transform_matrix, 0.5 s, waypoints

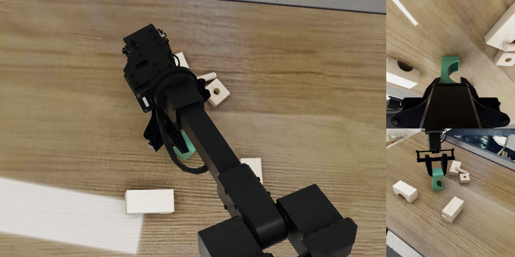R 302 68 55, -40 -41 -82, 71 -70 0, 28. Camera 150 199 725, 23 -20 -95, -4 -98 19
matrix: 0.577 0.710 -0.404 0.302 0.582 -0.705 -0.406 0.068 -0.573 -0.001 -0.820 0.055; gripper: 0.028

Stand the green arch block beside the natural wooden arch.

matrix: 0.577 0.710 -0.404 0.303 0.583 -0.704 -0.405 0.068 -0.572 -0.002 -0.820 0.055; gripper: 0.044
